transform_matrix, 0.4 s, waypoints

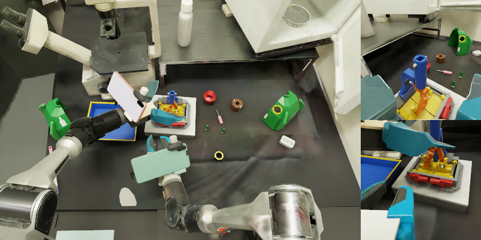R 308 12 96, 91 10 -39, 10 -99 -4, 22. L 429 -48 156, 45 -86 -23, -89 -46 -2, 29. Camera -2 10 846, 45 -10 -89, -12 -99 5
right matrix: 0.394 0.096 0.914 0.308 0.000 -0.995 0.104 0.012 0.919 -0.041 -0.392 0.096; gripper: 0.022
left matrix: 0.086 -0.890 0.448 0.429 -0.211 -0.456 -0.865 -0.048 0.974 -0.020 -0.227 0.156; gripper: 0.029

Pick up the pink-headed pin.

right matrix: 0.394 0.096 0.914 0.308 -0.001 -0.995 0.105 0.012 0.919 -0.042 -0.392 0.096; gripper: 0.021
left matrix: 0.067 -0.890 0.451 0.430 -0.213 -0.454 -0.865 -0.047 0.975 -0.038 -0.220 0.164; gripper: 0.028
